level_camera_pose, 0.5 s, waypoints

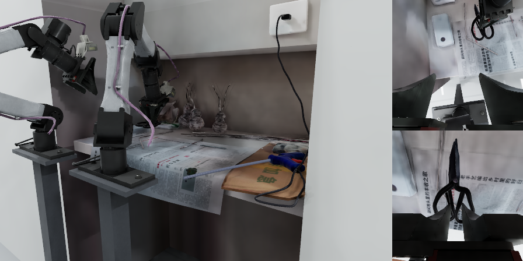R -173 182 1053, 8 95 30, 87 8 -49, 21. L -377 56 985, 58 56 59, 71 0 -70, 87. Camera 258, 0 20 98, 100 0 0
R457546513508595530587508451021 L406514496558556559571500430087

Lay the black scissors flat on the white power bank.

R433544540505593536584516448000 L406514496558557559571500430087
